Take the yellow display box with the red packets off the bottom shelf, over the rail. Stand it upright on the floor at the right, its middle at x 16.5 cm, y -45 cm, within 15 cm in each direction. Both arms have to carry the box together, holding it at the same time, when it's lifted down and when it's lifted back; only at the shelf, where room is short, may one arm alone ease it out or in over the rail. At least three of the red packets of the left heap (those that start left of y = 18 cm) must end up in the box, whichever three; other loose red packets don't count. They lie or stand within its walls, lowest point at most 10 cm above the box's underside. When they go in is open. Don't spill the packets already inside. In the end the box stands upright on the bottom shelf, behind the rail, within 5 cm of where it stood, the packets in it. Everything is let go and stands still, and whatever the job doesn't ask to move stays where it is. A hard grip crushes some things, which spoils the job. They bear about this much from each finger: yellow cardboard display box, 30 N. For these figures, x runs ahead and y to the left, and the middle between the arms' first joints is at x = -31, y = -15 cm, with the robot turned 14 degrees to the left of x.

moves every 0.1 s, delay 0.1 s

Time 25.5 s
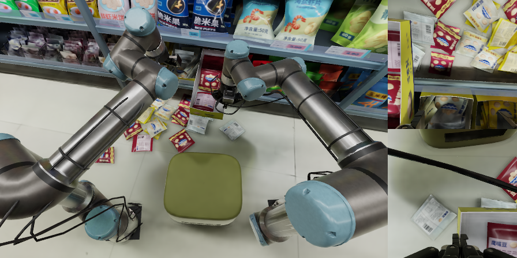C562 R532684374499600499402500520003 L470649403506591540401500515088

L594532520498505501500
L578528515499504501500
L555520509
L534513505
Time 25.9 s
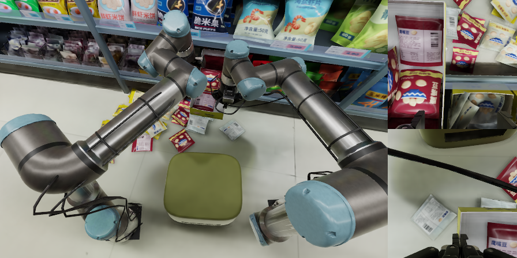C562 R532684374499600499402500520003 L493657408507592538402500519088

L518507503
L509504502
L505502501
L502501501
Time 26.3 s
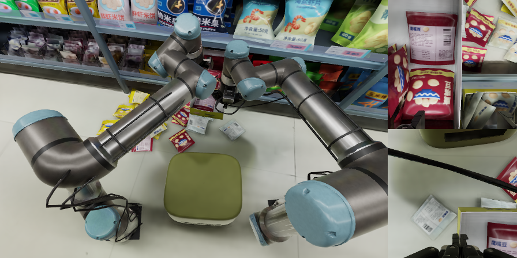C562 R532684374500600499402500520003 L499659409507592538402499520088

hold
hold
hold
hold
L500504503500500500460
